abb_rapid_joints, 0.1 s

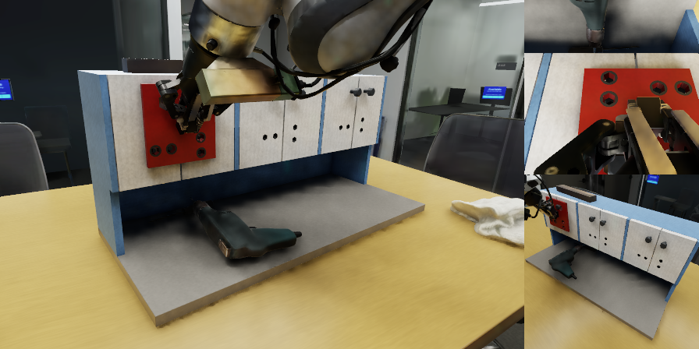R joints 32 11 2 -117 -51 159 68, 595 385 258, 63 10 -77, -16 99 0, 21. Camera 43 545 360, 83 -46 -31, -47 -88 3
MoveAbsJ [31.5,11.3,2.3,-117.3,-51.4,158.6,68.5], vmax, fine, tool0;
g_MoveTo 21.4;

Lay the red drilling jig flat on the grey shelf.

MoveAbsJ [31.7,10.2,2.2,-118.4,-52.8,159.1,69.7], vmax, fine, tool0;
g_MoveTo 0.2;
